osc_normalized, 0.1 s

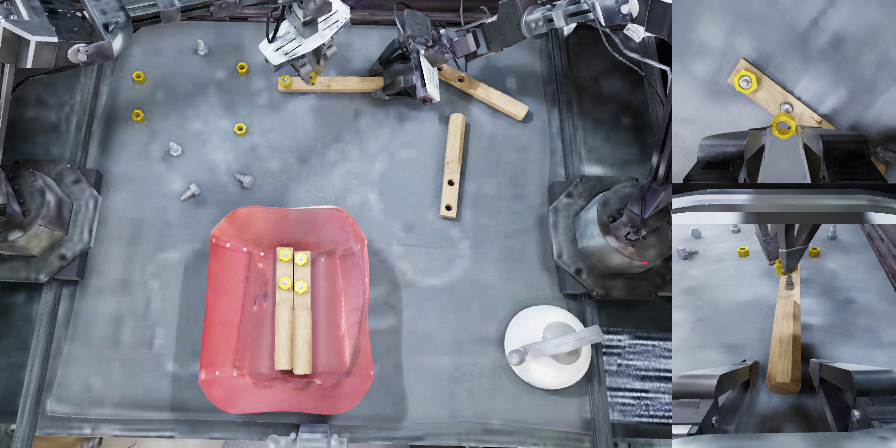R 283 -86 22, -9 84 -53, 100 10 -2, 40. L 270 26 56, -1 -1 -100, 64 -77 0, 18. Camera -246 -27 831, 30 1 -95, 3 -100 0

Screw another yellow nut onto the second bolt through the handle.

[0.000, 0.000, 0.000, 0.000, 0.000, 0.000, -0.26, 0.001, 0.001, -0.006, 0.000, 0.000, 0.000, 1.00]
